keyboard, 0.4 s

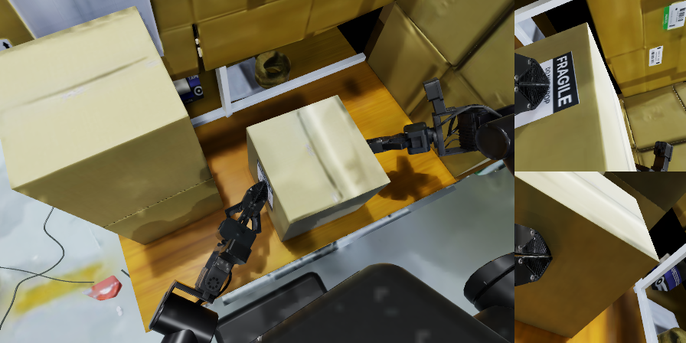R 263 708 347, -87 50 3, 39 65 65, 0. L 11 707 243, 45 7 89, 84 31 -45, 0. Camera 896, 0 93 37, 100 0 0

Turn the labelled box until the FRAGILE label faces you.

R> a28 f2 w35 k3 q4 l2 L> d21 r1 s37 e3 j2
